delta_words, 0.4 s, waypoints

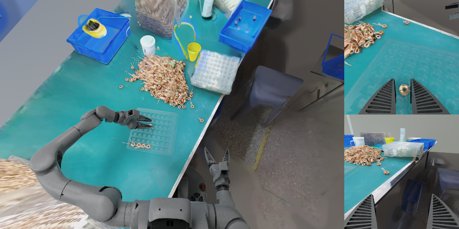R 280 1090 279, 4 37 93, 100 -2 -4, 119. L -131 1105 450, 69 71 13, 18 0 -98, 34. Camera 1143, 1 91 42, 100 -1 0

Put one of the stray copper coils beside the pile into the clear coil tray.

L left 77 up 36 away 92 ccw 15 open 2
